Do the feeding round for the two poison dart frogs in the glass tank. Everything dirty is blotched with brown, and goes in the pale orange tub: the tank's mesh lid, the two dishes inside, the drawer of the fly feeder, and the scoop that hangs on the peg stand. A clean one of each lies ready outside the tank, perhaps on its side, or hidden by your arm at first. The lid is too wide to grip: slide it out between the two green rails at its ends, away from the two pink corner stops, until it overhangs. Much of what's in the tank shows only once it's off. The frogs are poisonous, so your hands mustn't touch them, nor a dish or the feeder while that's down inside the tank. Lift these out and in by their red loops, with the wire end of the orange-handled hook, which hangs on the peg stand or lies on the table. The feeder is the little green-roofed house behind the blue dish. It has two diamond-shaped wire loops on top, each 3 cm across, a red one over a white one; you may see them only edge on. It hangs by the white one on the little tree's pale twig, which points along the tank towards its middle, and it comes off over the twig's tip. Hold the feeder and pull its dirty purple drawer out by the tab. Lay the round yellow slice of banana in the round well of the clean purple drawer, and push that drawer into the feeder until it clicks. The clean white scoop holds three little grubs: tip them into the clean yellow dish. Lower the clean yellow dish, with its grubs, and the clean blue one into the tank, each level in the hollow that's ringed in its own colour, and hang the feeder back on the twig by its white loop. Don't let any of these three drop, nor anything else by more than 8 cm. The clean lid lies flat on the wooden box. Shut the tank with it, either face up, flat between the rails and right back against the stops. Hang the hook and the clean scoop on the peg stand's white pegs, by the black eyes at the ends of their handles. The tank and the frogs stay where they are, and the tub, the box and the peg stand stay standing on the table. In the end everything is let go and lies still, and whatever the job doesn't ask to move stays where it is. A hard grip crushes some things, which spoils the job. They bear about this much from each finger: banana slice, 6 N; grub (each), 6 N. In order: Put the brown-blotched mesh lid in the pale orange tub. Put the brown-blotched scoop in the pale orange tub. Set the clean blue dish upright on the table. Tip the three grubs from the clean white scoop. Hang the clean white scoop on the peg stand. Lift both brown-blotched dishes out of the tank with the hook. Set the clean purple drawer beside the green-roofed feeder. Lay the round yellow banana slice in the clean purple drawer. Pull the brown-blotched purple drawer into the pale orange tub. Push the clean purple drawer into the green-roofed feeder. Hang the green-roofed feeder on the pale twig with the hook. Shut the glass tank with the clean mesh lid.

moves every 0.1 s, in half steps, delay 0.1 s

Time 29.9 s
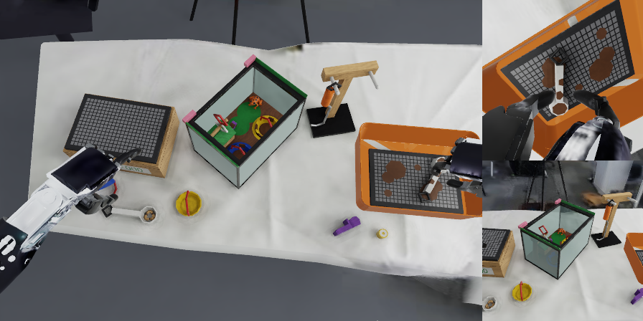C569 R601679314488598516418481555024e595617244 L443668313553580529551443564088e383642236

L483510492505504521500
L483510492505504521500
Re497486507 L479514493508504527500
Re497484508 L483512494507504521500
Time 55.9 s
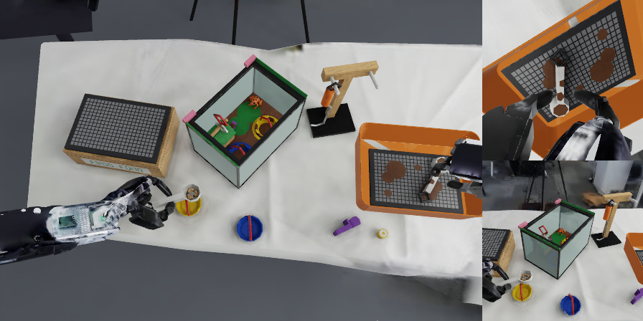C569 R601679313488598516418481555026e594611247 L464675301576559526468500595008e389613262

L502496502
L502496502
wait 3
L502506502512508498496
L505512505524518499496
L501512506527522504496
L499504506528522510496
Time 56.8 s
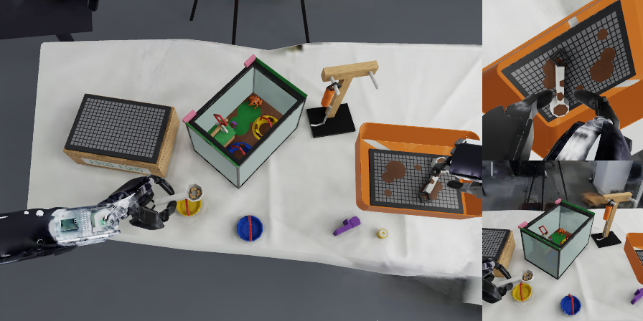C569 R601679313488598516418481555026e594611247 L465675302579555526477488597008e389613262

L497498508530520512496
L497498510530520510496
L497498510530520512496
L497498508530522512496
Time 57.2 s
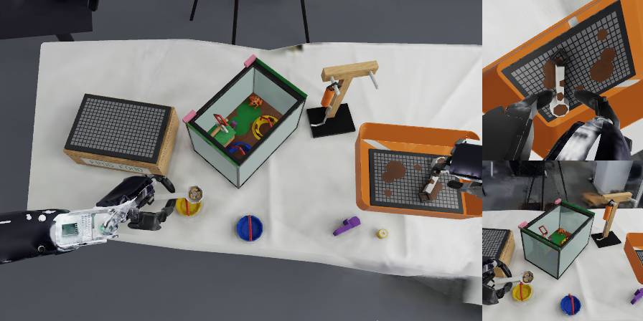C569 R601679313488598516418481555026e594611247 L465675304579556526493466594008e390613263

L499496508530522512496
L499498510530520512496
L499498510530520514496
L499498510528522514496
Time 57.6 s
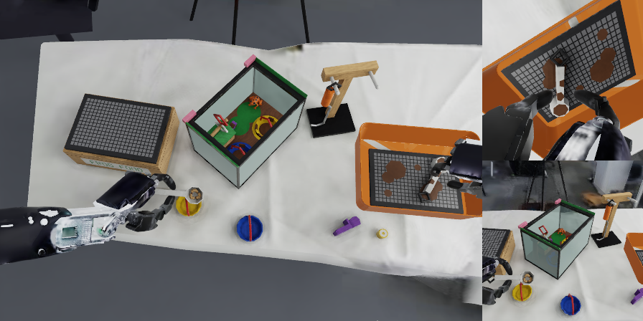C569 R601679313488598516418481555026e594611247 L465675305578557526512447584008e391611264

L500498512528522514496
L500500512528522514496
L502500512528522514496
L502498512528522514496
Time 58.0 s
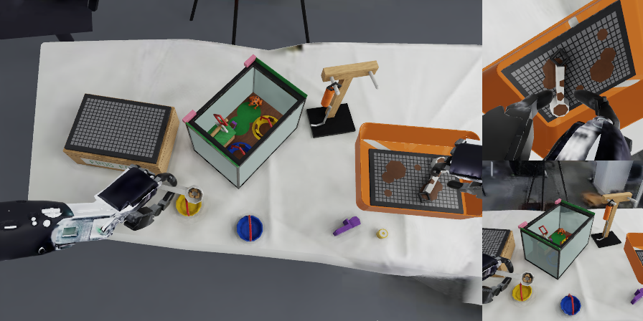C569 R601679313488598516418481555026e594611247 L465675307576560525531433568008e392610266

L503494510528524514496
L503494510528524514496
L503494510526524514496e502498502
L503494508526524514496e502498502
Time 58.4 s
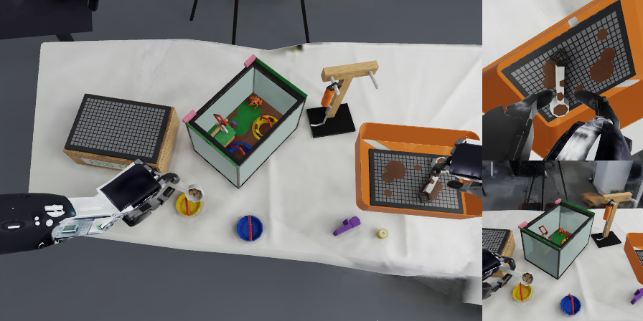C569 R601679313488598516418481555026e594611247 L466674309574563524548425546008e394608268

L503496506524522515496
L505496505527524516496
L507496505527524516496
L507496503524524515496
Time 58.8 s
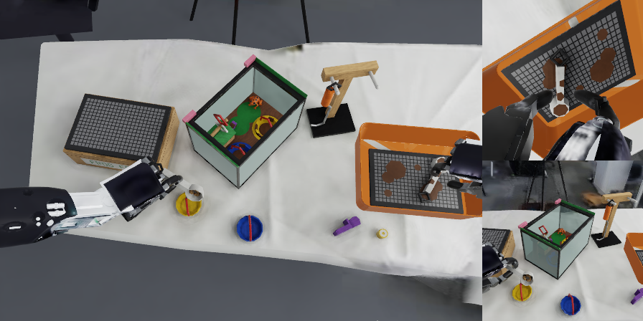C569 R601679313488598516418481555026e594611247 L467673310571566524563425522008e396607269

L507496503524526515496
L507496503525526517496
L508498501525526517496
L508498501523526517496
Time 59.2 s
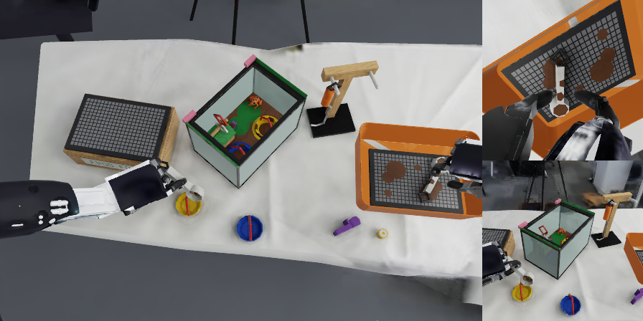C569 R601679313488598516418481555026e594611247 L468672310568569523571430499008e398605271

L506498499523526517496
L506498499523528517496e507492505
L508500499521528517496e507494505
L508500501521526517496
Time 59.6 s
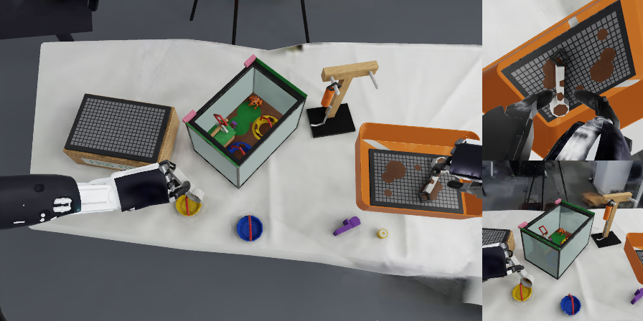C569 R601679313488598516418481555026e594611247 L470672309564574521576443470008e401602273

L508502499521528517496
L508502499519528517496
L508502499519528517496
L508504499518528516496
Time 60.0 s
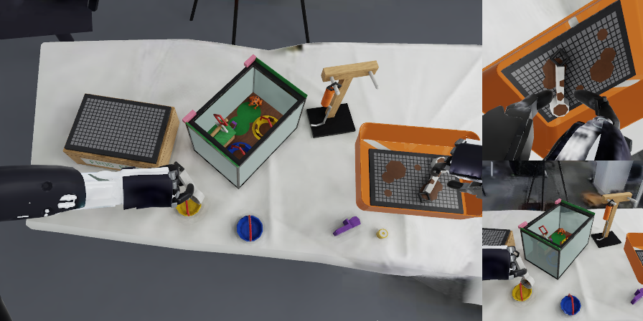C569 R601679313488598516418481555026e594611247 L472672309558579520574458447008e404600274

L508506499514524514496e507502505
L506506499512522514496e503506504
L504508499510520513496
L506508499510520513496
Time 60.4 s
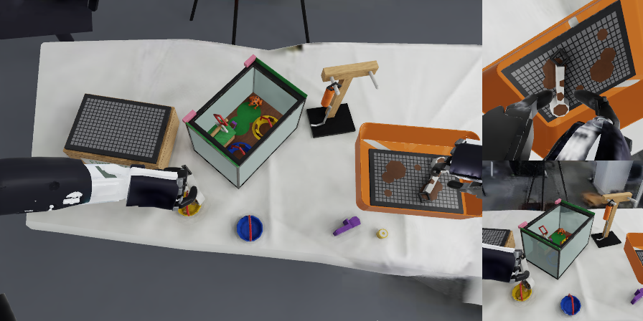C569 R601679313488598516418481555026e594611247 L474673308553583518567472431008e406599276

L506506499512522512496
L506506499512522512496
L506504497510522513496e505502505
L506500497510522513496e503504504
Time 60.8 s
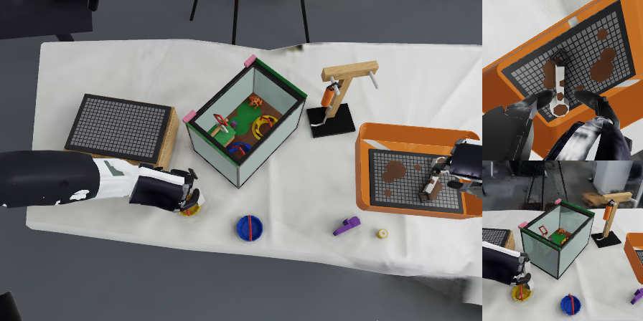C569 R601679313488598516418481555026e594611247 L475675308548586516557484419008e409598278

L504500499508520511496
L506500499508522511496
L506500499510524513496
L506500497510524513496
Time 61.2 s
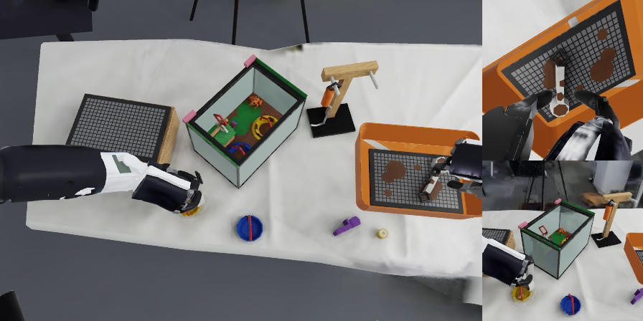C569 R601679313488598516418481555026e594611247 L476675307544589514544493410008e411598279

L504500497510524511496e507500503
L504500497509524509496e503504504
L497500496509516495496
L491500495510510484496
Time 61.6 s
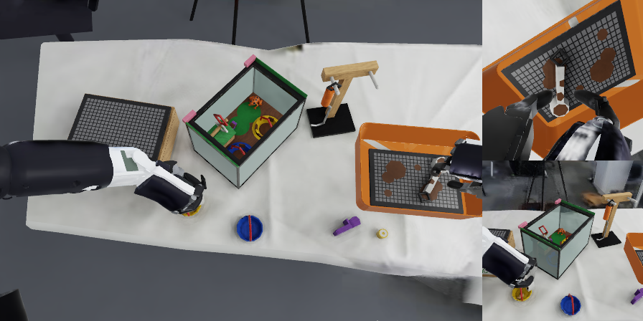C569 R601679313488598516418481555026e594611247 L477674306541590514528502404008e413597280

L485502494509504480496
L485502494507500479496
L488502498504500485496
L488504498504500487496
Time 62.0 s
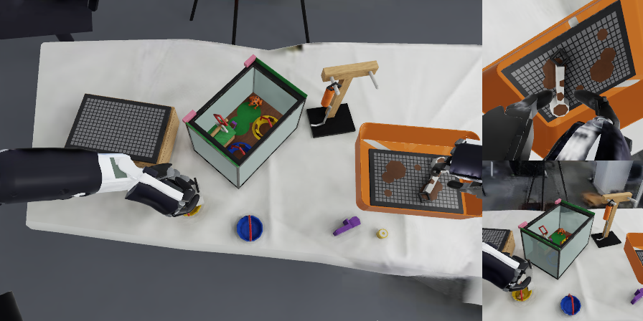C569 R601679313488598516418481555026e594611247 L476674305554582518525505403008e409599278

L490502497506500483496
L488504498504498485496
L489504496502498486496
L489502496504500485496
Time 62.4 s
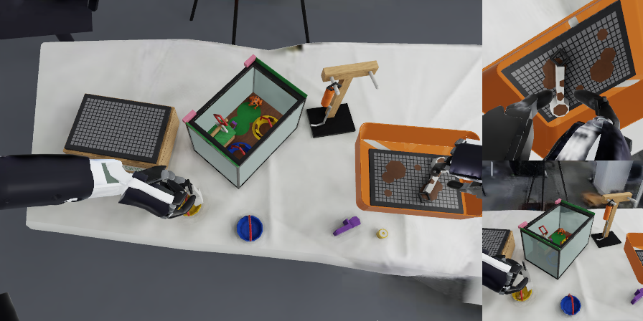C569 R601679313488598516418481555026e594611247 L474674305561576521525506403008e406601277

L489504496504500485496
L492504499503500490496
L490504499503500490496
L490502499504500487496
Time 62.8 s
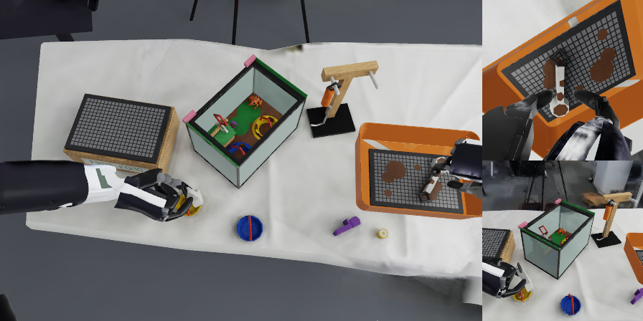C569 R601679313488598516418481555026e594611247 L473674304569569522526505403008e404603276

L490504497504498487496
L492504499504498489496
L490504499504498489496e482522490
L490504499504498487496e480526487
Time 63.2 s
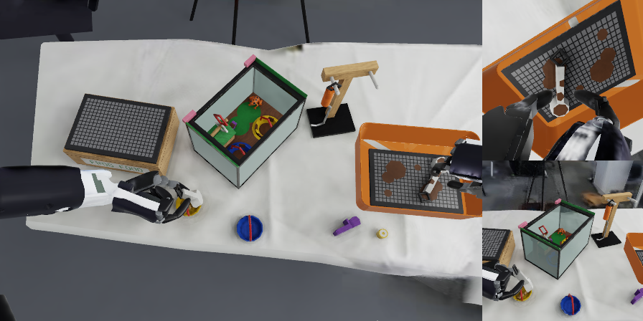C569 R601679313488598516418481555026e594611247 L472674304576561524526506404008e402606275

L488506498504498485496
L490506499503500492496
L494506501
Le493508495
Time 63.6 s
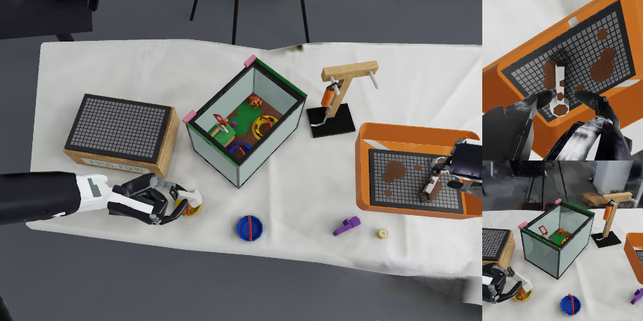C569 R601679313488598516418481555026e594611247 L470675303580554526527507404008e399610273

Le493508495
L496502501
L496502501
hold
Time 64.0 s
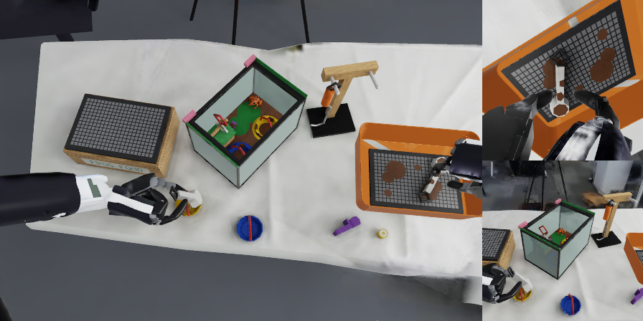C569 R601679313488598516418481555026e594611247 L470675303580554526527506404008e399611273

hold
hold
hold
hold
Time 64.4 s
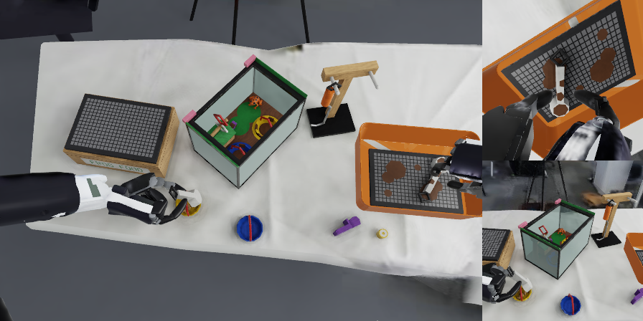C569 R601679313488598516418481555026e594611247 L470675304580554526527507404008e399611273

L502488500
L504476501
L508468501
L506474501
L506474501
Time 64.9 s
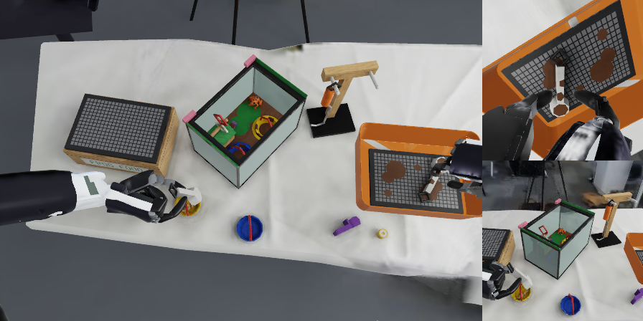C569 R601679313488598516418481555026e594611247 L470672304580554526527507404008e398609272

L506472501e488498488
L508468503e488498488
L504484499
L502494498
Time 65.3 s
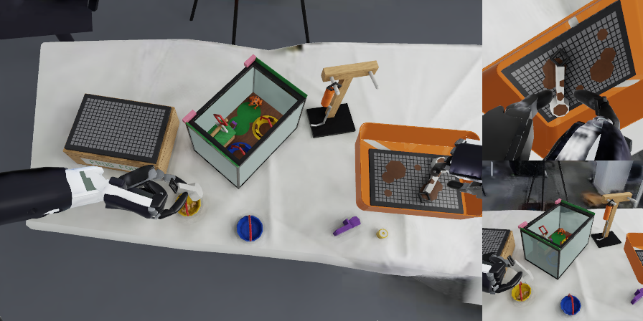C569 R601679313488598516418481555026e594611247 L471666304580554526527507404008e396607270

hold
hold
L502494502504500501496e502494502
L505482507515504506496e506480501
L504468516528506512496e510464499
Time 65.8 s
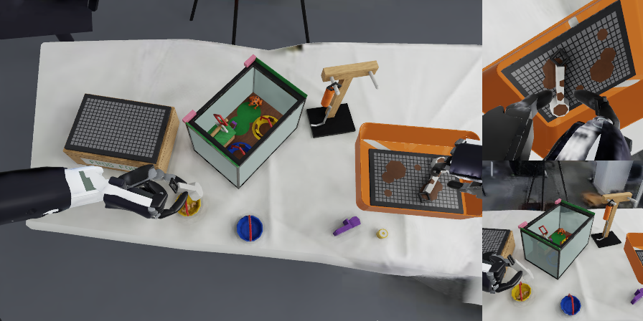C569 R601679313488598516418481555026e594611247 L472666304580554527527508404008e396607269

L505452523540506514496e512448496
L506440525549506515496e513440490
L505432523550508513496e512438486
L503434520546506511496e512444482
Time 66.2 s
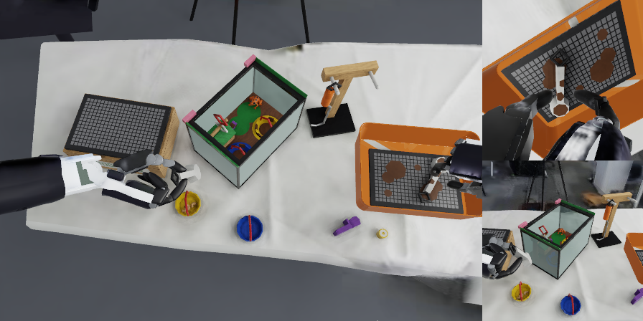C569 R601679313488598516418481555026e594611247 L472656309575553540520539410008e398597268

L502444516538504509496e508456483
L501462510523504505496e504472487
L501484504508502501496e503488495
L500496500
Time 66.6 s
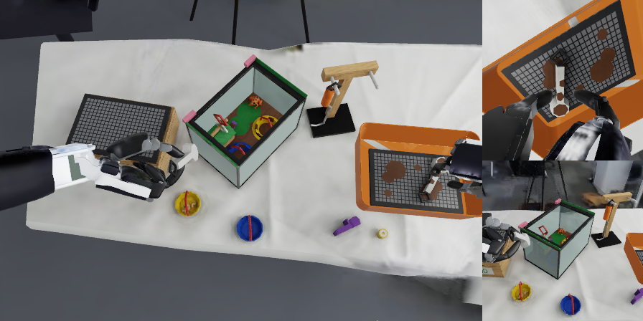C569 R601679313488598516418481555026e594611247 L473647311574547548515559420008e400589265

hold
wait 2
R479500511503500506500e498502502
R422494536509500517500e495506509
R345482561517502532500e490512518
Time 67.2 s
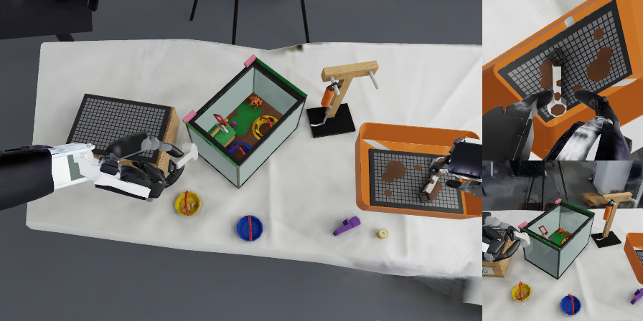C569 R597678315485597517419478555026e593612247 L472647311574547549515559421008e400589265

R286460570517502548500e485516522
R259432555512502555500e482520527
R260410531504500556500e481520525
R288400501495496551500e481518523
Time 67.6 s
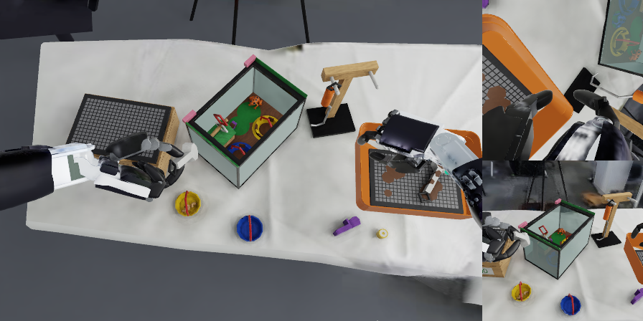C569 R555668327455585528434448555026e591614251 L472647311574547549515559421008e400589265

R336410483492494540500e484514518
R400440482493494523500e490508512
R460476492497496508500e495504507
R490496499
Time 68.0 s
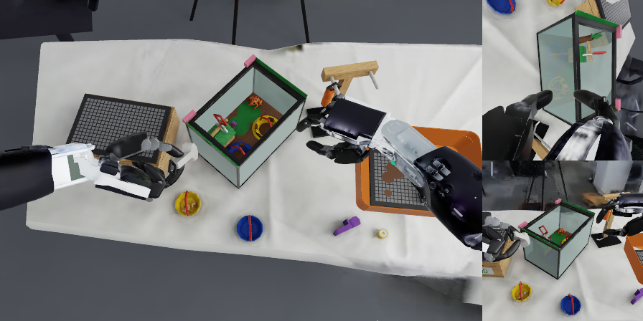C569 R527653325436573523447436556026e588617254 L472647311574547549515559421008e400589265

hold
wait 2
R471500494497500508500e495512505
R406496479488496528500e478542517
R336488453473492548500e456580529
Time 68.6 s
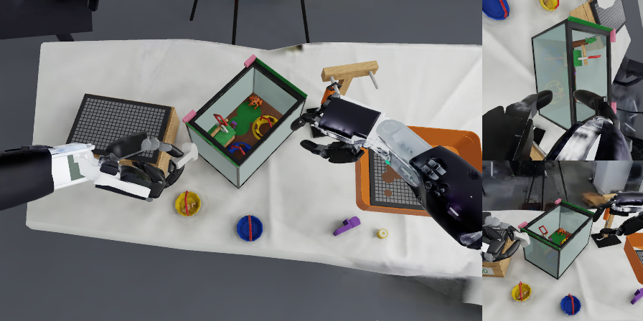C569 R522652325432570521450434557026e586620255 L472647311574547549515559421008e400589265

R302468430461492562500e438604529
R315446420455490565500e428608519
R360440425460490556500e432594508
R418456449471494539500e454562501
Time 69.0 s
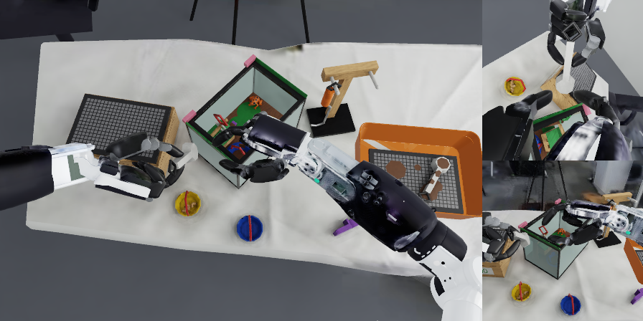C569 R487643312408540503474436573026e576637260 L472647311574547549515559421008e400589265

R469482478486496516500e479526497
R495498497
R500500500
hold
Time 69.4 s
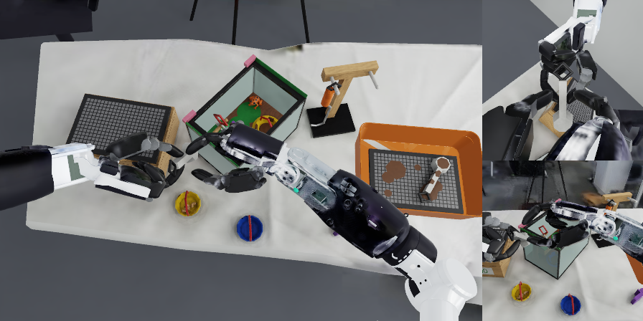C569 R479639307404529497480440578026e570643260 L472647311574547549515559421008e400589265

hold
R488504498
R477508497
R475508498
R480506499
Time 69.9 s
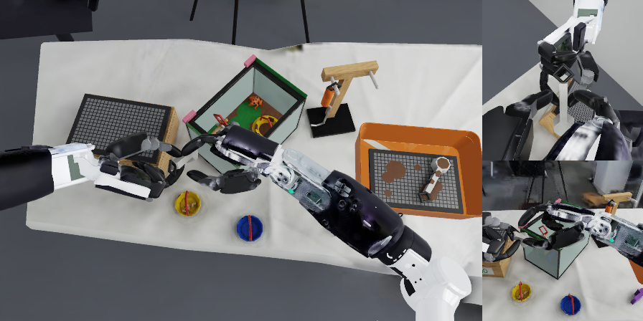C569 R477640307404529497480441578027e569644261 L472647311574547549515559421008e400589265

R484504500
R488504500
R488504498502500500500
R488504498
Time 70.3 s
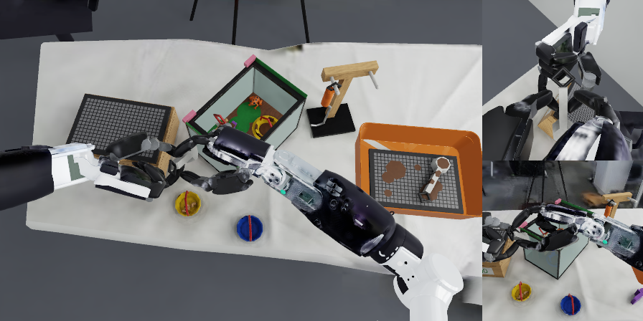C569 R474641307404529497480440578027e567645262 L472647311574547549515559421008e400589265

R488504500
R490502499
R494502499502498500472
R498500500502498500472
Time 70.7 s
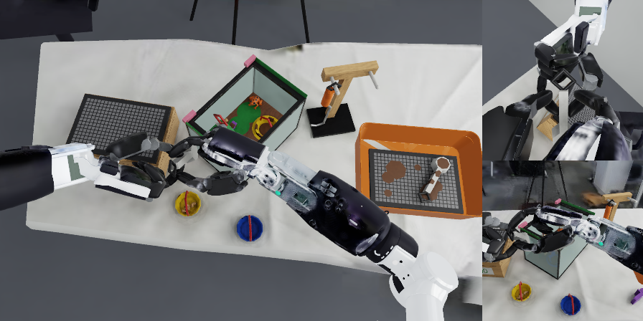C569 R472642307404529498480440578027e566645262 L472647311574547549515559421008e400589265

R498500500500500498494
hold
hold
hold
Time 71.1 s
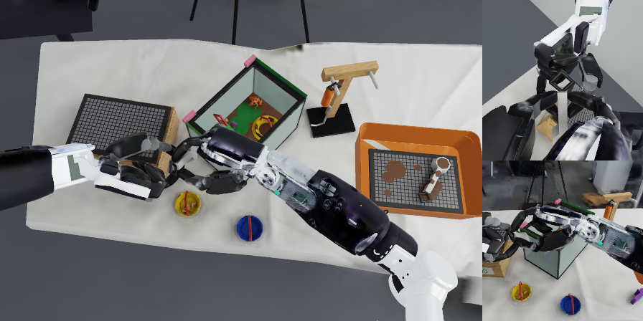C569 R472642307404529497480440577009e565645263 L472647311574547549515559421009e400589265

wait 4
L500500500500500500526
L500500500500500500526
L500500500500500500516
L500500500500500500505
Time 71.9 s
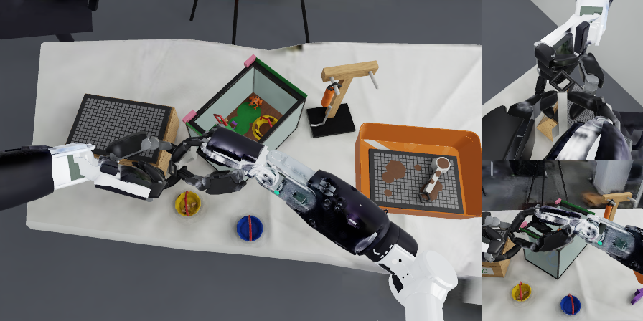C569 R472642307404529497479440577009e565645263 L472647311574547549515559421021e400589265

hold
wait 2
L493492495500500500508
L484486490500500500508
L480484487500498500506
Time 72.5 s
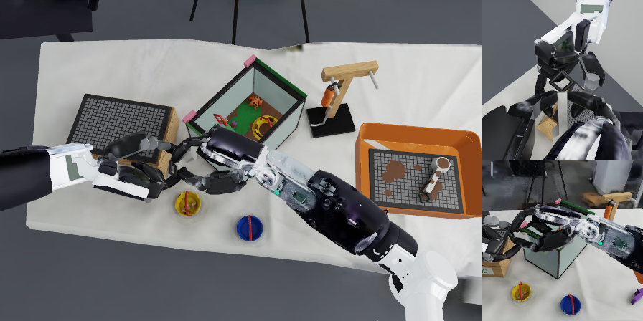C569 R472642307404529497479440577009e565645263 L472646311574546548515559421025e399589264

L478484487500498500506e465516469
L478482487500500500506e465518469
L480488491500500498505
L491496495
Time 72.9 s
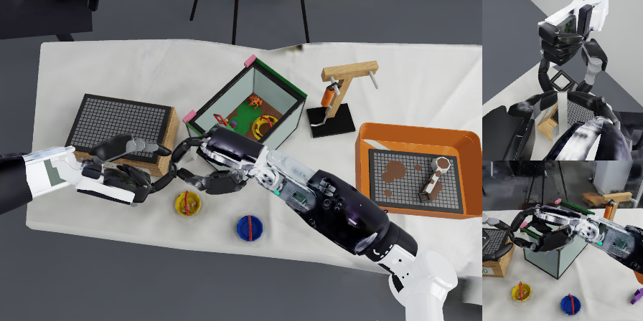C569 R472642307404529497479440577009e565645263 L468642308574546549515559421028e394590259

hold
hold
hold
L491500491
L482500486
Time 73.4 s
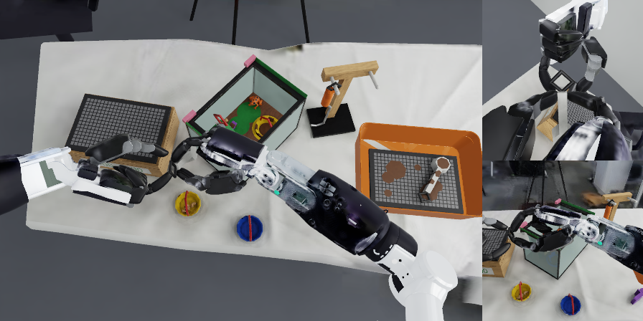C569 R472642307404529497479440577009e565645263 L467642308574546549515559421028e392590257

L478500487
L485500492
L487500492
L484500490
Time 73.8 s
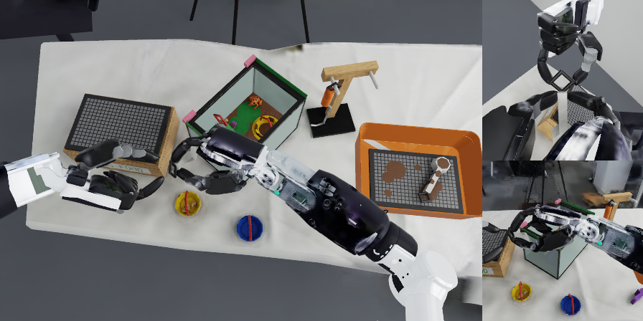C569 R472642307404529497479440577009e565645263 L463642305574546549515559421028e390591253

L484500488
L486500490
L487502492
L487502494
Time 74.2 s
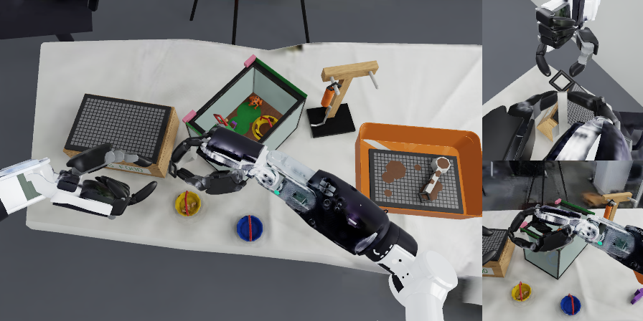C569 R472642307404529497479440577009e565645263 L460642303574546549515559421028e388592250

L489500494
L491500493
L491500493
L491502495
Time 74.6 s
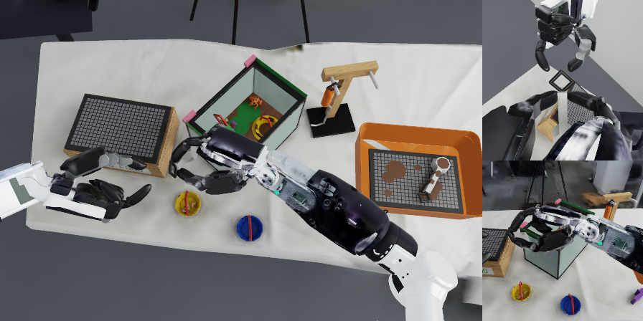C569 R472642307404529497479440577009e565645263 L458642302574546549515559421029e386593248

L493502497
L495500497
L493500495
L493500495
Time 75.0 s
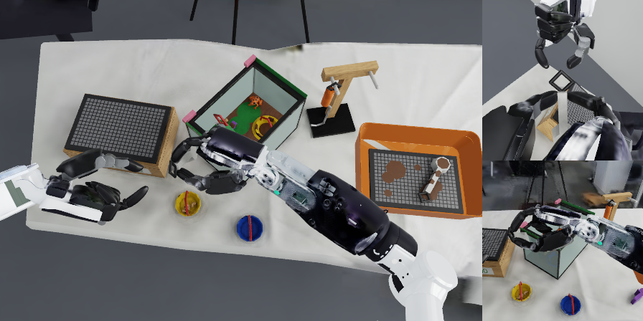C569 R472642307404529497479440577009e565645263 L457642301574546549515559421029e386593246

L493502495
L493502495
L491502495
L491500495
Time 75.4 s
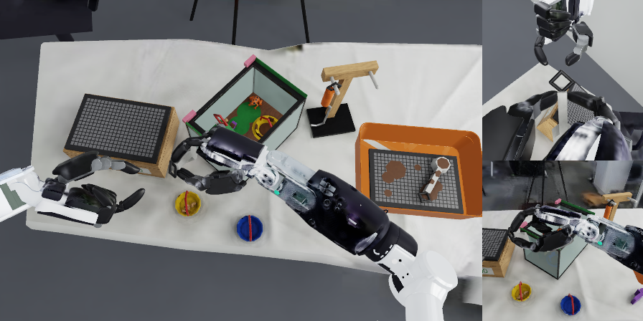C569 R472642307404529497479440577009e565645263 L456642300574546549515559421029e385594245

L493500495
L493500497
L496502499
hold
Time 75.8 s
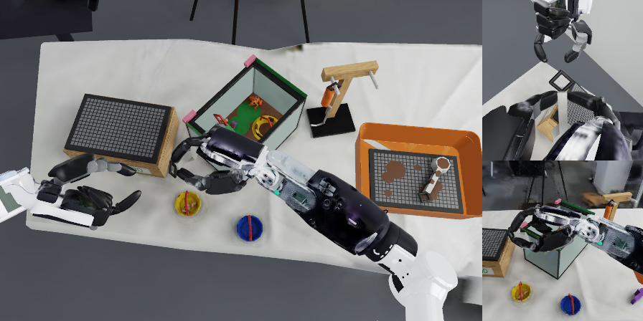C569 R472642307404529497479440577009e565645263 L455642300574546549515559421029e384595243

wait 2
L500500500498498500500e500500500
L504496501497496496500e500500500
L509490505495492491500e500502502
L511486508492490485500e501504506
